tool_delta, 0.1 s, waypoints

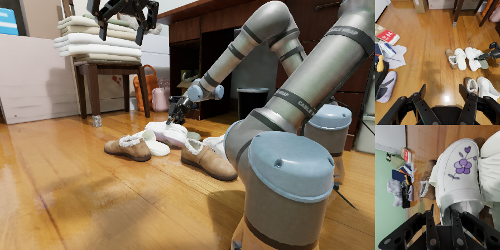R -86 235 869, -49 60 -63, 33 80 50, 40. L -156 -75 473, -35 88 31, 68 1 73, 88. Camera 339, 0 26 97, 100 0 0

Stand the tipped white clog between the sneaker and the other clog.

R499501503500500500460
